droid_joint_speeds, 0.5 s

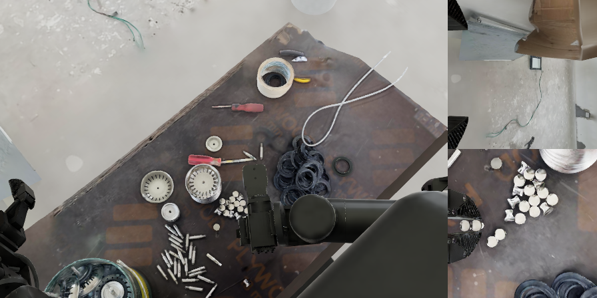R joints 15 -18 35 -102 -90 8 -76, 176 -90 30, -1 -1 -100, -67 -74 1, 14. L joints -11 10 -3 -103 7 53 -5, 593 230 249, 81 -12 -57, -15 -99 0, 105. Camera 165 29 995, 21 -23 -95, -73 -68 0

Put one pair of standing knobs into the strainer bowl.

[-0.38, -0.15, 0.08, -0.26, -0.20, 0.51, -0.28, 1.00, 0.00, 0.00, 0.00, 0.00, 0.00, 0.00, 0.00, 0.00]
